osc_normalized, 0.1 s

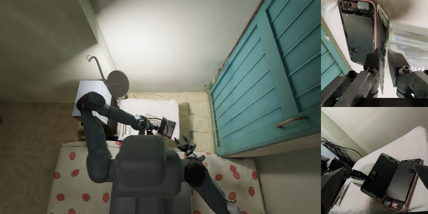R 243 -206 149, 87 46 -15, 28 -73 -62, 93. L 328 -57 66, 10 -49 -86, 31 84 -45, 13. Camera -13 -50 1416, 37 -1 -93, -1 -100 1

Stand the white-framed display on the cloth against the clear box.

[0.000, 0.000, 0.000, 0.000, 0.000, 0.000, -0.83, 0.000, 0.000, 0.000, 0.000, 0.000, 0.000, 0.64]
